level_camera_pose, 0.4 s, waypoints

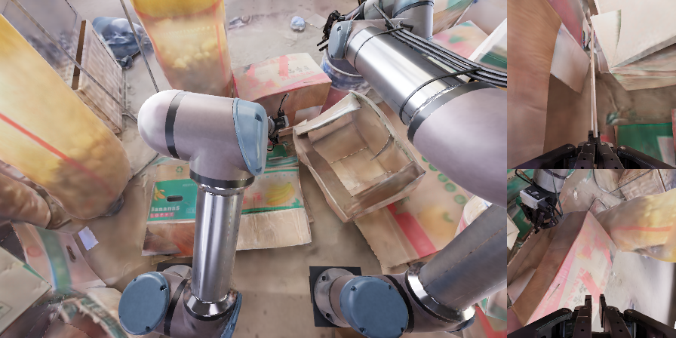R 225 457 678, -48 76 44, -53 -65 54, 12. L 95 807 573, 35 82 45, 22 39 -89, 1. Camera 941, -2 90 43, 100 2 0
R556614420452576544447435554012 L524702393535582545522539411001

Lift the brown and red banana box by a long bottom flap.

R562601380465586537457450575052 L520687395540588526519520404000
